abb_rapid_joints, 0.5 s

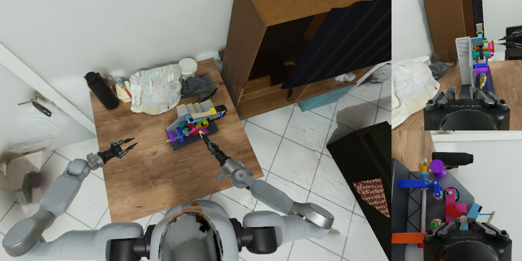R joints -65 33 -17 120 -49 -15 15, 454 -73 195, 81 58 1, 0 -1 100, 16. L joints 67 -3 6 -91 -66 -30 42, 461 289 173, 51 -82 -25, -86 -49 -13, 30. Camera 78 -21 1264, 36 -2 -93, -8 -100 -1
T_ROB_R: MoveAbsJ [-65.3,32.7,-17.0,120.3,-49.3,-15.4,14.7], vmax, fine, tool0;
T_ROB_R: g_MoveTo 15.6;
T_ROB_L: MoveAbsJ [67.0,-2.7,5.9,-91.2,-65.7,-29.8,42.4], vmax, fine, tool0;
T_ROB_L: g_MoveTo 29.7;

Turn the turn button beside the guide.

T_ROB_R: MoveAbsJ [-65.3,32.8,-16.9,120.3,-49.5,-16.1,14.4], vmax, fine, tool0;
T_ROB_R: g_MoveTo 34.2;
T_ROB_L: g_MoveTo 29.2;
